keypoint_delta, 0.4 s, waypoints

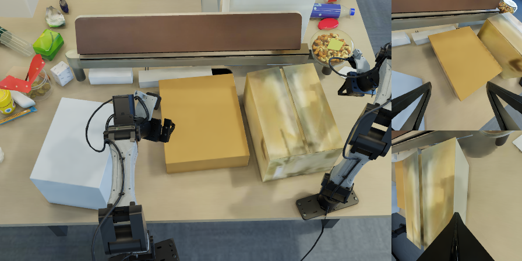R 472 1063 801, -44 85 27, 89 41 19, 0. L -116 1049 671, 40 69 60, 90 -20 -37, 98. Camera 1276, 0 85 52, 100 0 0

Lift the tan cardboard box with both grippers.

R552586510439447489431459489 L586576564549444408628447508
